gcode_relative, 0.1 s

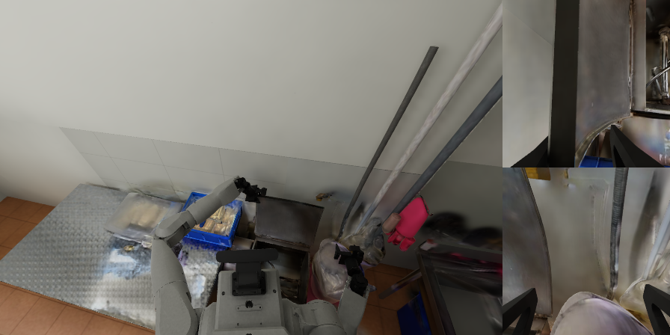R 377 -514 303, 95 -13 -27, -14 -99 -1, 89. L 689 -67 340, 5 -53 -84, -94 25 -21, 41. Camera -94 -22 1424, 70 0 -71, -4 -100 -3

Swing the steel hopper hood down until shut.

T1 G91 G1 X0.0 Y0.0 Z0.0 A0.0 B0.0 C0.0 S90.0
T2 G91 G1 X-14.9 Y4.6 Z1.8 A-0.6 B-2.4 C-0.1 S39.7
